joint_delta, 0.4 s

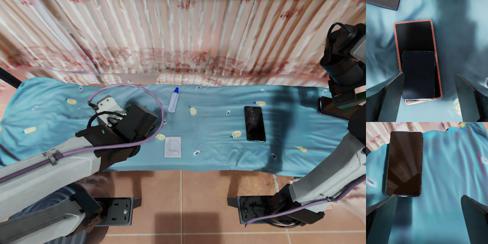R joints -22 120 102 -66 60 82, 342 -557 139, -27 -83 -49, -95 30 1, 86. L joints -38 76 37 -27 -46 -68, 266 197 64, 67 39 -64, 59 -80 13, 68. Camera 56 7 563, 42 0 -91, -1 -100 0

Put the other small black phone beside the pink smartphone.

R500500500500500500501 L502553500500505500501
